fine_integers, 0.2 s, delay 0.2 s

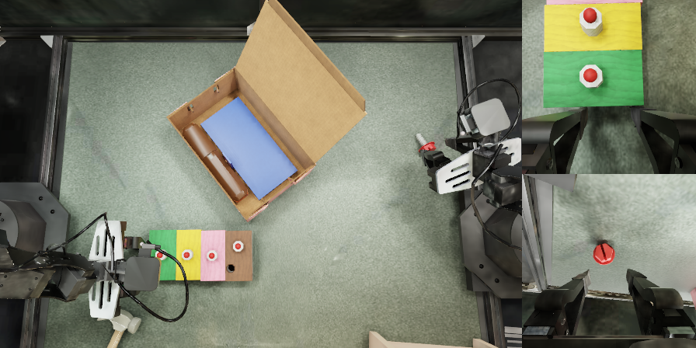R 166 -320 61, 53 23 -81, -38 92 1, 45. L -47 220 25, 0 -38 -93, -100 0 0, 42. Camera -1 2 712, 18 1 -98, 1 -100 0
16599,-31994,6107,-4909,24815,1664,4541,-4656,21994,2454,20114,-20075,3943,4227

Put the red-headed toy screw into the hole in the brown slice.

16695,-32782,5340,-4715,25041,1535,4580,-4672,22002,2442,20105,-20076,3940,4218
